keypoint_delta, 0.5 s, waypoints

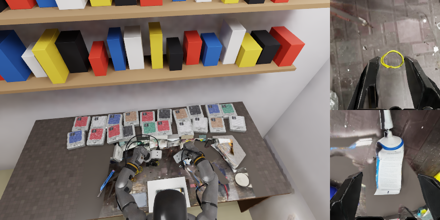R 143 1014 456, 12 99 7, -43 -1 90, 65. L -56 1032 436, 52 85 -1, -1 0 -100, 26. Camera 1079, 0 77 64, 100 0 0

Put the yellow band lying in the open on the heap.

R501538500502501496499501504 L424499455506500575463501554
